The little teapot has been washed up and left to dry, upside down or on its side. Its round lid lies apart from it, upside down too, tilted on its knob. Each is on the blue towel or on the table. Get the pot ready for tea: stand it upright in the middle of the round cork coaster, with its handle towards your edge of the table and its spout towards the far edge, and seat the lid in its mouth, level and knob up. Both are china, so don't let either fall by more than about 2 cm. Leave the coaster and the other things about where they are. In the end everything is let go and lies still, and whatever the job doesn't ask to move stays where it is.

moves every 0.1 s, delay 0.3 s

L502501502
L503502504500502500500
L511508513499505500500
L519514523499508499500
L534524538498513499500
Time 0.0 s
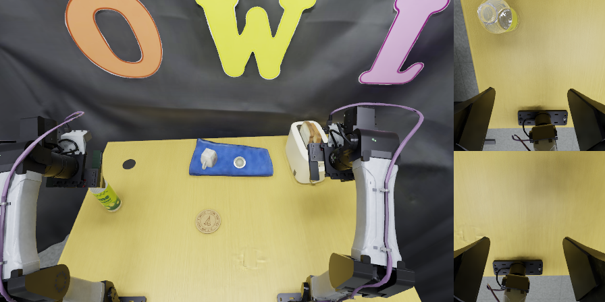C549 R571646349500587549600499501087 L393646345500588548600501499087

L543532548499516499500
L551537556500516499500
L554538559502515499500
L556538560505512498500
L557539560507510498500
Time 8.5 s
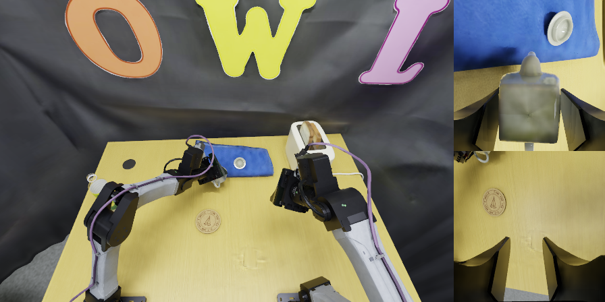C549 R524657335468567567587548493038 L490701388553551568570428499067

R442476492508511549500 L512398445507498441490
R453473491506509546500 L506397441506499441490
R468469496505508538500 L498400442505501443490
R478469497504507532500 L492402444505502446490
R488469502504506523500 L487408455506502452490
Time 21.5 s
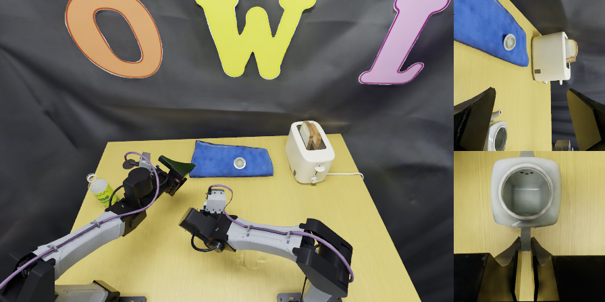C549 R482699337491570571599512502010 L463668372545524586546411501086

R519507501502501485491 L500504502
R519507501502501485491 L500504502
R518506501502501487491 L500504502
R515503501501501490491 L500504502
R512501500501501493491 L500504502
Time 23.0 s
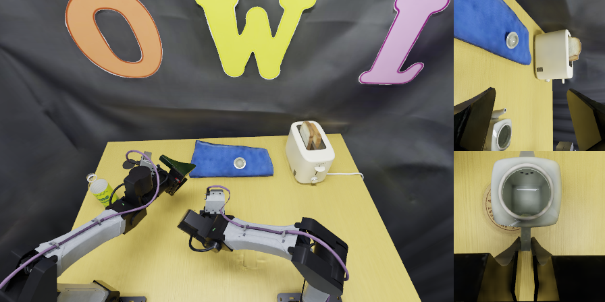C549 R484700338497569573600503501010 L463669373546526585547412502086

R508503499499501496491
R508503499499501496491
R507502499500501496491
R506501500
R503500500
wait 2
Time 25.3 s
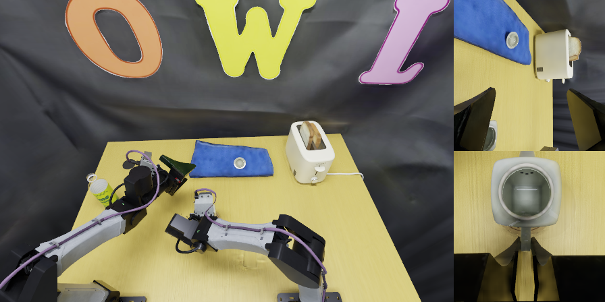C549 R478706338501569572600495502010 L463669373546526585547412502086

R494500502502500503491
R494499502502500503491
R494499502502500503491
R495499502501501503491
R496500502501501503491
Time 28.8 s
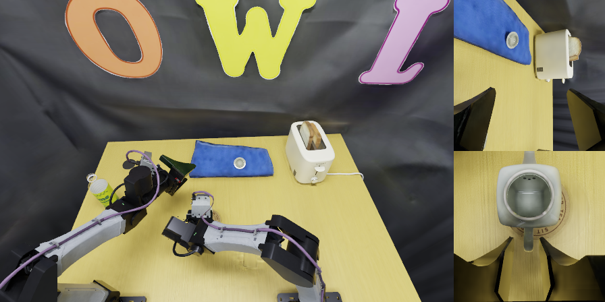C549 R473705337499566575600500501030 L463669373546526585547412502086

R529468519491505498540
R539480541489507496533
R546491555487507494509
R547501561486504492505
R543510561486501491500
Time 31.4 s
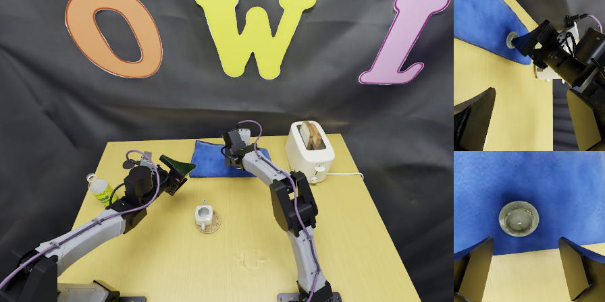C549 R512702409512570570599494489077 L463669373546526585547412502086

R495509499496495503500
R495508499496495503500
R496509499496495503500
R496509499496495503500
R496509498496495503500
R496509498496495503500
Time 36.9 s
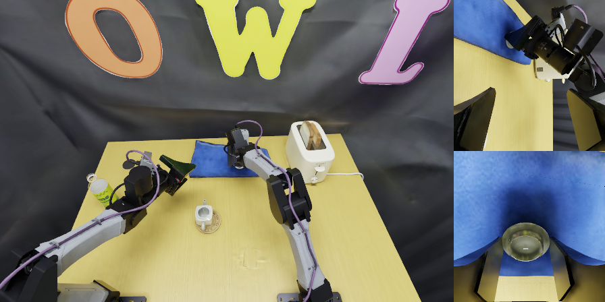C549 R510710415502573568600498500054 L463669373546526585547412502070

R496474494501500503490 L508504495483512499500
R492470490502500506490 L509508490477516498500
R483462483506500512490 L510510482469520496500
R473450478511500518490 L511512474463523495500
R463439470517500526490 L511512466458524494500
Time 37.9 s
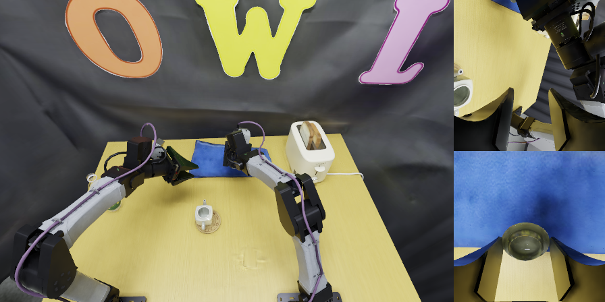C549 R498695402481559579596526504054 L470666367574554539545416531042

R463423434523491546490 L505492451454520487500
R469422429522489547490 L504486454456517486500
R478425424520487548490 L502484462462513487500
R484427421518486548490 L501482468467510488500
R491433427515486544490 L499484475474506491500
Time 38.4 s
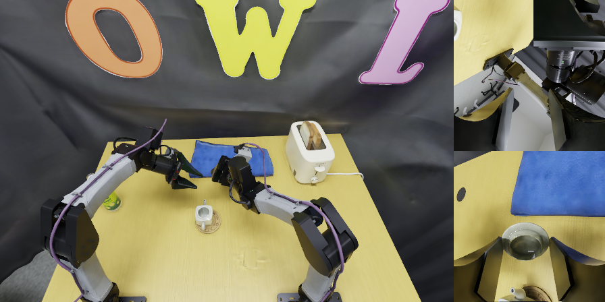C549 R486682380457530585579559519054 L474664356584554497547430554042

R497437433513486540490 L499487481479504493500
R501444447511488533490 L498490485484502495500
R504453457509490527490 L498493489487501496500
R503462470507493520490 L498495490489501497500
R503471477505494514490 L498496491489501498500
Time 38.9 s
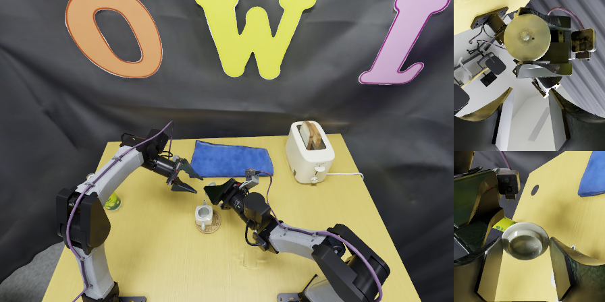C549 R482668354438495579542582538054 L475660350588544480546438564042

R502477482504496510490 L498497492490500498500
R502482484503496508490 L498497493490500498500
R502485485502497506490 L498497493490500498500
R503487486502497506490 L498497493490500498500
R502488486502497505490 L498497493490500498500
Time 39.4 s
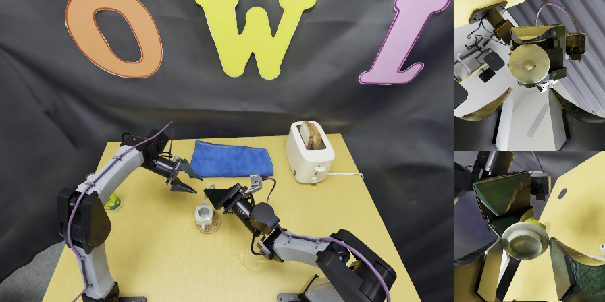C549 R482663351437486576533584542054 L475660350588543479546439564042

R502489486502497505490 L498497493490500498500
R502489486502497505490 L498497493490500498500
R503489486502497505490 L498498494491500499500
R502490486501497505490 L498499495493500499500
R502490486501497505490 L498500497495500500500
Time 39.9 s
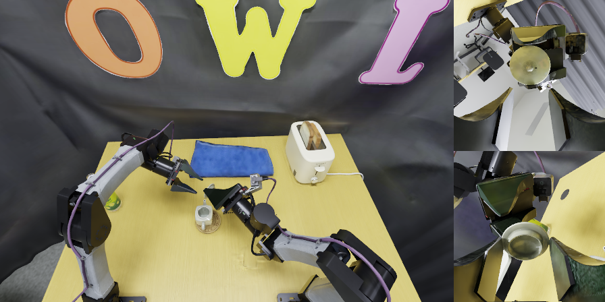C549 R482662351437485576532585543054 L475659349588542477545440566042

R502490486501497505490 L498500498
R502490486501497505490 L499500498
R503490487502497505490
R503490486502497504490
R502490489502498504490
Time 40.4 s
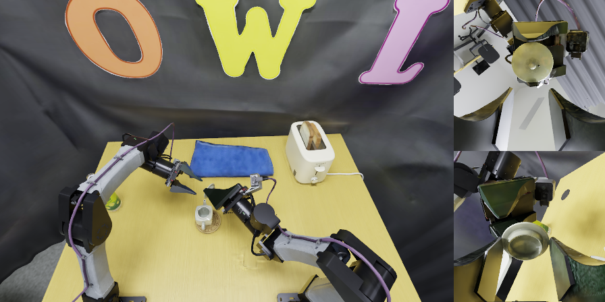C549 R482662351437485576532585543054 L474659348588540475545443569042

R501490490502498504490
R501492491501498503490
R502493492501498503490
R502493492501498503490
R502493492501498503490
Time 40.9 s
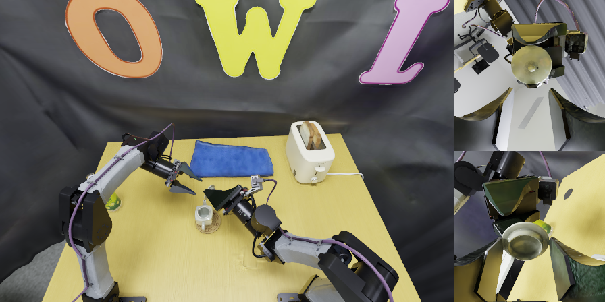C549 R482661350437484576530585544054 L474659348588540475545444569042

R502493492501498503490
R502493492501498503490
R501493494501499503490
R500495496
R500498498
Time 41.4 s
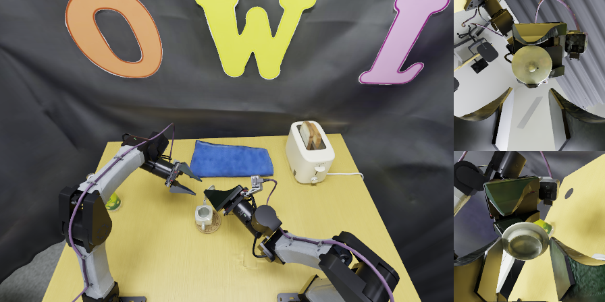C549 R483661349436483575529585544054 L474659348588540475545444570042

hold
hold
hold
L506503499
L510505497
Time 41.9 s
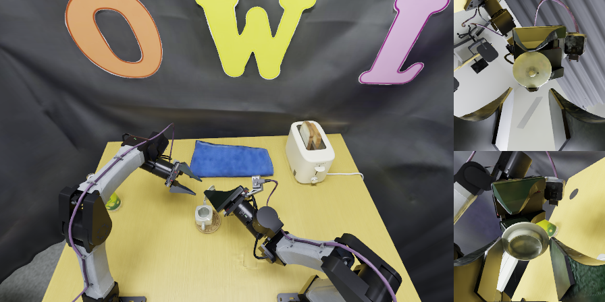C549 R483659348436481574527585545054 L474659348588540475545444570042

L514506497
L512506496
L513504494502501500500
L512503494503501500500
L512502494503502500500
L512502493503502500500
L513502493503501500500
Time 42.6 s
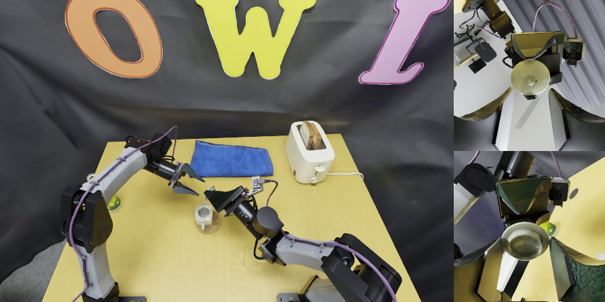C549 R483659348436481574527585545054 L477661348588539475545445571042

L511502494
L508501494
L505498495504501500500
L504497495504501500500
L504497494504501500500
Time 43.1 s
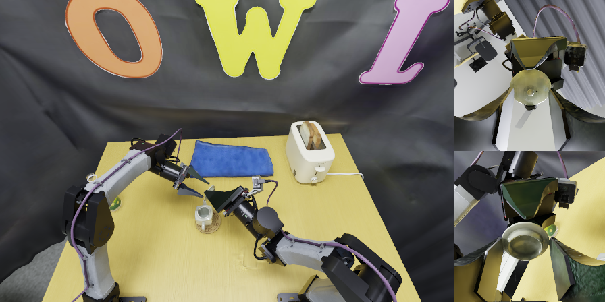C549 R483659348436481574527585545054 L480663348588539474545446571042

L504497494503501501500
L504497494503501501500
L504497494503501500500
L504497494503501500500
L504497494503501501500
L504497494504501500500
L504497494504501500500
L504497494504501500500
L504497494503501501500
L504497494503501501500
L503497495503501501500
L502497496503500501500
L501497496503500501500
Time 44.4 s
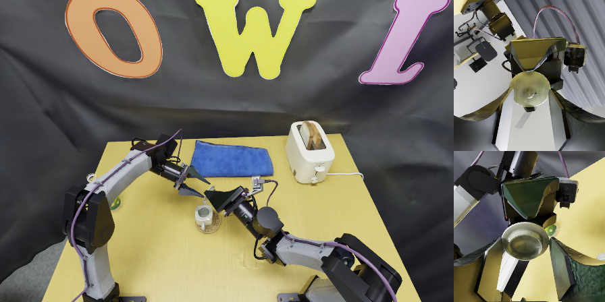C549 R483659348436481574527585545054 L481663347588539474545445570042

L501497496503500501500
L501497496503500500500
L501497496504500500500
L501497496503500501500
L501497495503500501500
L501496495503500501500
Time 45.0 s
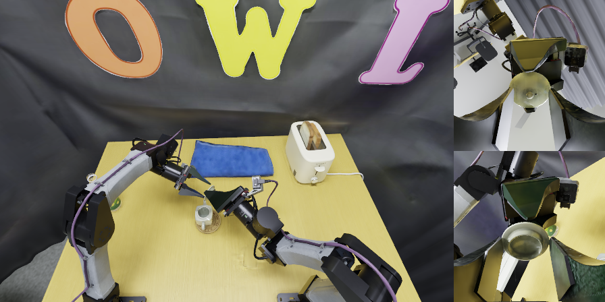C549 R483659348436481574527585545054 L481663347588539474545445570042

L501496495503500501500
L501496495504500500500
L501496495504500500500
L502496495504500500500
L502495494504499500500
L502494494504499500500
L502494494504499500500
L502493495504500500500
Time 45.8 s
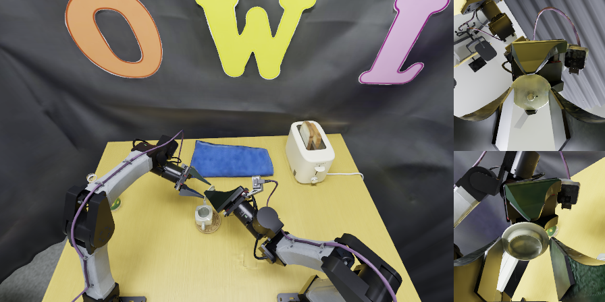C549 R483659348436481574527585545054 L481664347588539474545446571042

L502495495504500500500
L502495495504500500500
L502495495504500500500
L502494494503501500500
L502494494504501500500
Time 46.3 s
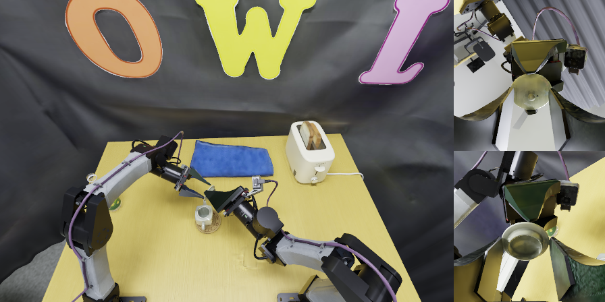C549 R483659348436481574527585545054 L481663347589539475544446572042

L502494494504501500500
L502493495504501500500
L502493495504501500500
L502493495504501500500
L502494495504500500500
L502494495504500500500
L501494496504500500500
L500496497503500500500
L500498497
L500498497
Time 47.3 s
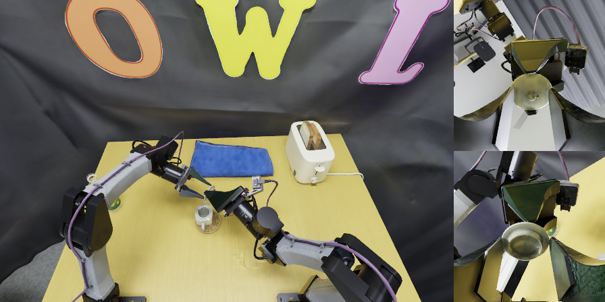C549 R483659348436481574527585545054 L481663346589539475544445571042

L500498497
L500498497
L500498497
L500498498
L501498499
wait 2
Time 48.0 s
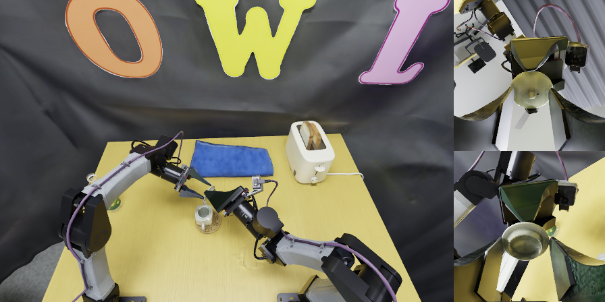C549 R483659348436481574527585545054 L481662346589539475544444570042

hold
hold
L500502500501500501460
L500501500501500501460
L500501500500500501477
L500500499500500500492
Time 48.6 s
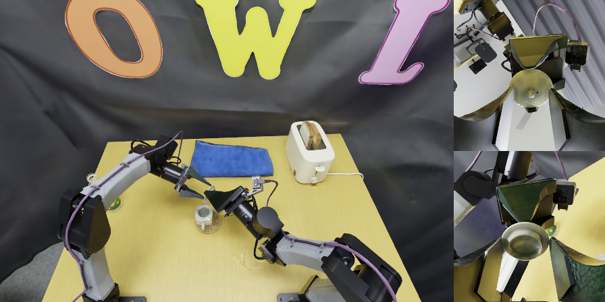C549 R483659348436481575527585545054 L482662346589539475544444570023

L500500499500501501492
L500500499500501501492
hold
hold
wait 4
L500502499
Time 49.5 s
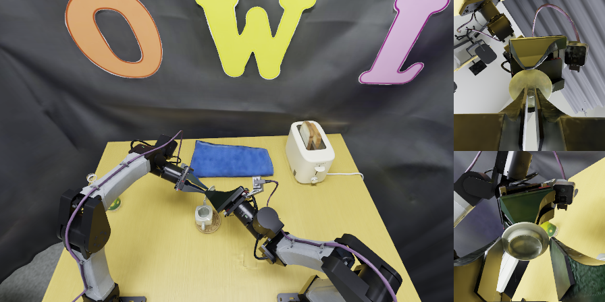C549 R483659348436481575527585545054 L482662346588540476544444570009

L500502500
L500502500
R499502500499500499533 L500502500
R499502500499500499533 L500503500
R500502500499500499530 L500502500
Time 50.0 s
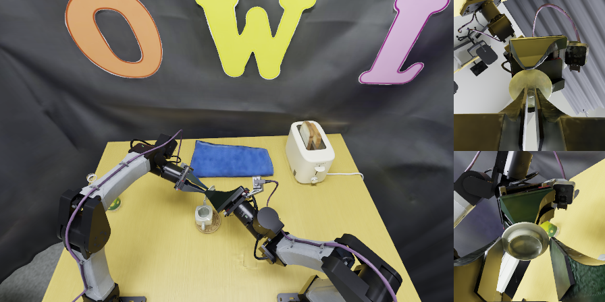C549 R483659348436480575526585545056 L481661346588541476545444570009

R500501500 L500502501
L500502502
L500502502
L500502502
L500502502
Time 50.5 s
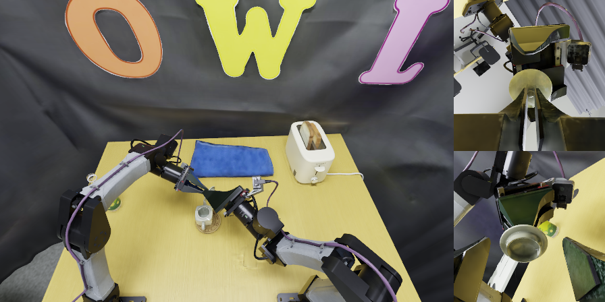C549 R483659348436481575527585545087 L481662345588541475546443568009

L500502502
R503501497 L500502502
R506502493 L500502502
R514504487 L500503502499498500492
R521511483499501498500 L500504502500498501492
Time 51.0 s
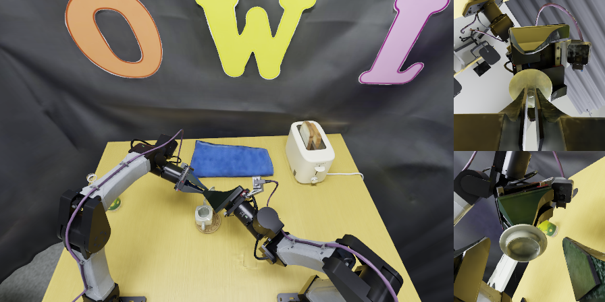C549 R483659347436481575527585545087 L481662345588541475546443568009

R527518492497504494500 L499509502504499506492
R530521505495507490500 L499512501508499510492
R532523530493512483500 L497519501515500516492
R533527547491515476500 L496522502521501520492
R530524558490515469500 L493524503528502525492
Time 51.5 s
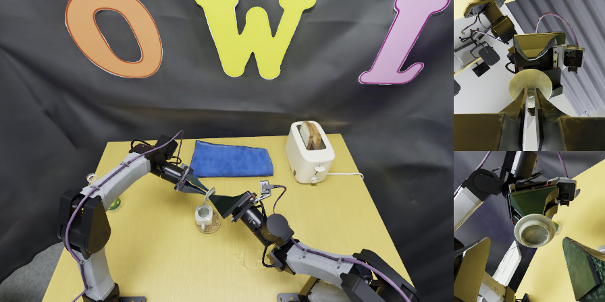C549 R490657343438480576527585545087 L481664346586545476547445568009

R528516561490513466500 L489522505533503528492
R527519554489509462500 L487520508536505530492
R528529546486506459500 L485519512537506531492
R526533530485503462500 L484519515536507532492
R523532519486501466500 L482517517536508533492
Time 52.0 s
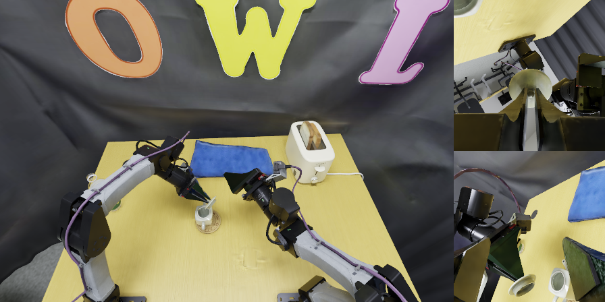C549 R505655367456503590562573528087 L480677344565575489569448549009

R517531508488500475500 L482512519537509533492
R513527504490499481500 L481507520537510533492
R509523503493499488500 L482503521536510532492
R506516504495500492500 L482500522536509531492
R504511505497500495500 L483498522533507527492
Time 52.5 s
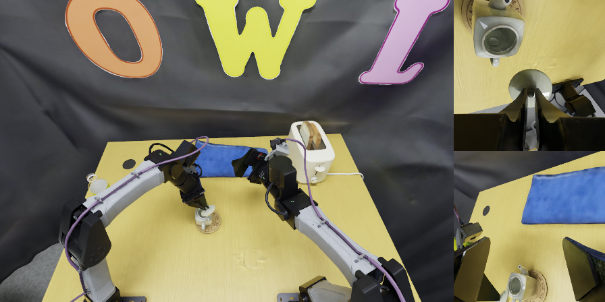C549 R512659373462524589581555519087 L477687345533594509591466524009

R502508506498500496500 L484498522530506523492
R502506507499500497500 L484499520524503517492
R502505507 L486499518520501513492
R502504507 L489496517516500507492
R502504506 L493493516513499503492
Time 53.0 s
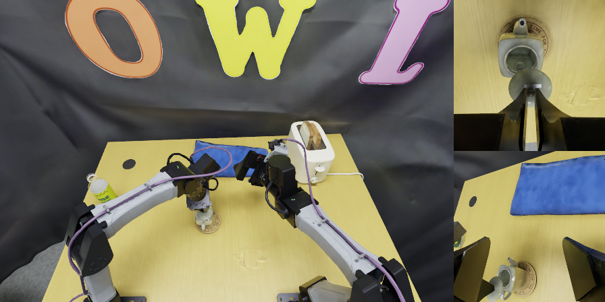C549 R513662373463530588584552517087 L473692346506594533600493503009

R502504507 L495490514511499501492
R502504507 L496488513510499500492
R502504507 L496488512509499500492
R502504507 L496488511509499500492
R502504507 L496489511509499500492
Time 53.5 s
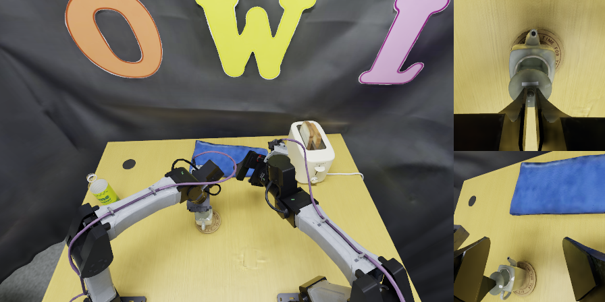C549 R513662373463530588584551517087 L471694348500592538600499502009

R501503505 L496489511509499500492
R500501503 L496489510508499500492
L496489510508499500492
L496489510508499500492
L496489510508499500492
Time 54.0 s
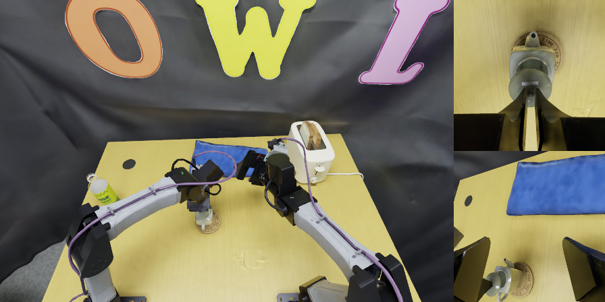C549 R513663374464531588585550517087 L471694348500592539600499502009

L496489510508499500492
L496489509508499500492
L496490508507499500492
L498493506505499500492
L498497505504499500492
L499498504
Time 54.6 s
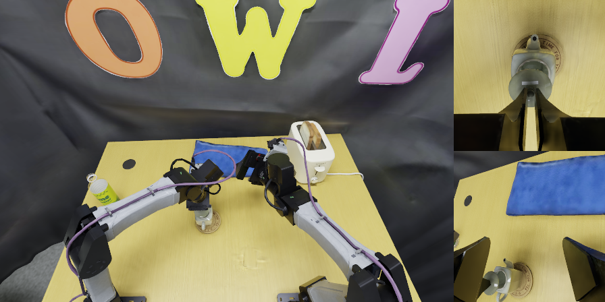C549 R513663374464531588585550517087 L471692350500591543600499502009

L499498504
L499497503
L500497503
L499497503
L500497503
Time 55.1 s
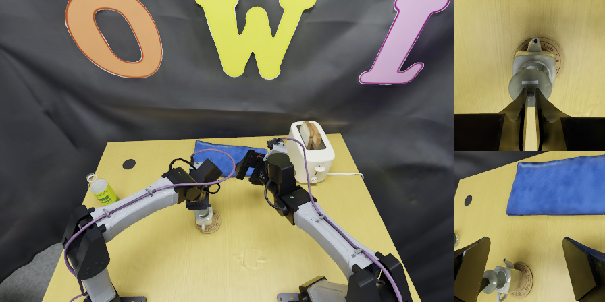C549 R513663374464531588585550517087 L471692350500590544600499502009

L499497503
L499497503
L500497503
L500497503
L501499503
L502500503503499498492
L503502504503499497492
L504502503503499496492
L505499504503499497492
L505497504503499497492
L504496503503499497492
L504496503502499497492
L503497502502499498492
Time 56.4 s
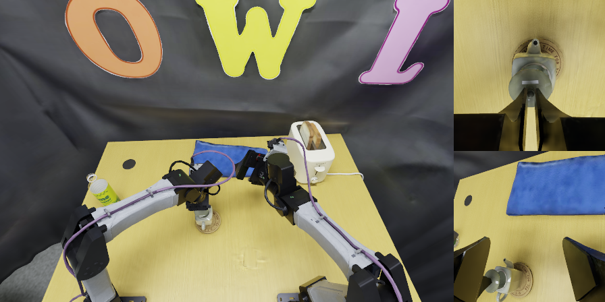C549 R513663374464531588585550517087 L471693350501590544600498502009

L503497502
L503497502
L503497502502499498492
L503497502
L503497502
L502497502
L502497502
L502497501
L502497501
L501498501
L501498501
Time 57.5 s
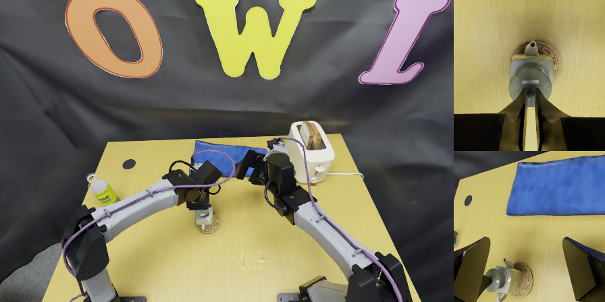C549 R513663374464531588585550517087 L471693351502589545600497502009

L501498501
L501498501
L501498501
L501498501
L501498501
L501498500
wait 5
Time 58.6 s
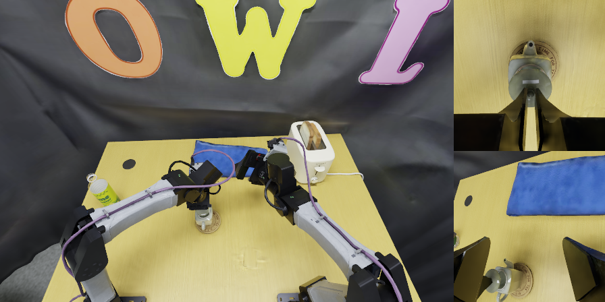C549 R513663374464531588585550517087 L472692351503589546600496502009

L500504501
L500507501
L500509501
L500509501
L501509502
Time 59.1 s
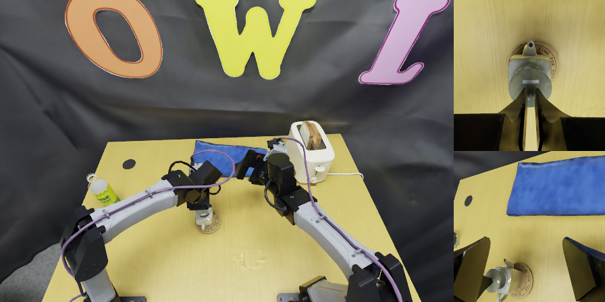C549 R513663374464531588585550517087 L472693351502589546600496503009

L501509502
L501507502
L501507502
L501508502
L501507501
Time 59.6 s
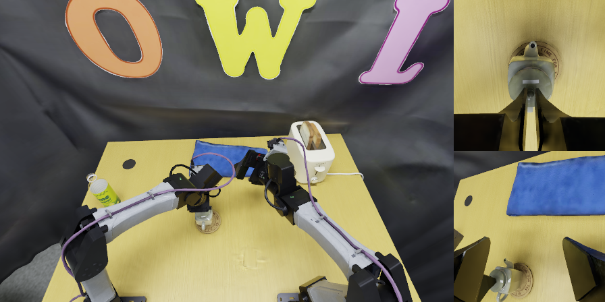C549 R513663374464531588585550517087 L472697351502589546600496503009

L501506501
L501504501
L501503501
L500503501
L500503501
